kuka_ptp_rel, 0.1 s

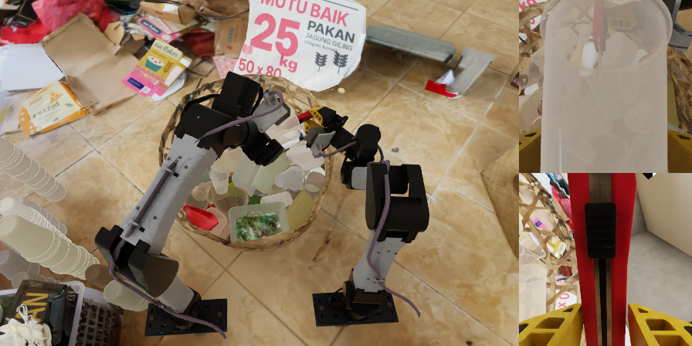R joints -6 106 49 67 -50 -62, 468 -143 424, 71 69 12, 17 -33 93, 29. L joints -32 91 106 -65 5 23, 332 -2 512, 50 -41 -76, -78 -59 -19, 76. Camera -144 14 1089, 54 -1 -84, -5 -100 -3

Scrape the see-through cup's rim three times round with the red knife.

R: PTP_REL {A1 -0.50, A2 -3.89, A3 -3.41, A4 -1.65, A5 2.36, A6 -1.76}
R: GRIP(26.2)
L: PTP_REL {A1 0.15, A2 0.03, A3 0.04, A4 0.03, A5 0.08, A6 0.21}
L: GRIP(73.7)
